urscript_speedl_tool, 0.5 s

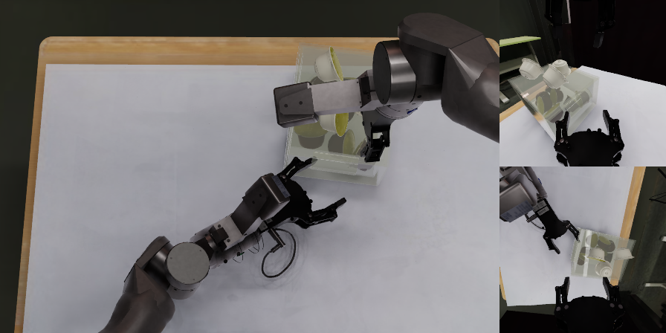R 159 1024 368, -7 99 10, -8 -11 99, 70. L 113 1163 322, 81 26 53, 54 0 -84, 70. Camera 1235, 0 96 29, 100 0 0

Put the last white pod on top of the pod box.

speedl(in_tool([0.000, 0.000, 0.000, 0.00, 0.00, 0.00]), a=5) # right
rq_move(0) # right
speedl(in_tool([-0.026, 0.005, -0.012, 0.00, 0.00, 0.00]), a=5) # left
rq_move(1) # left
